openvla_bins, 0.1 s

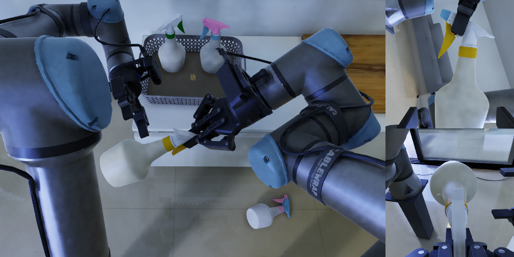R -7 23 566, -79 49 37, -27 -82 51, 14. L -126 0 619, 31 80 -51, -23 -46 -86, 87. Camera 1174, 1 -46 -89

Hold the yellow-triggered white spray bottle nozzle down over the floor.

117 130 131 125 124 131 8 128 128 128 128 130 128 253
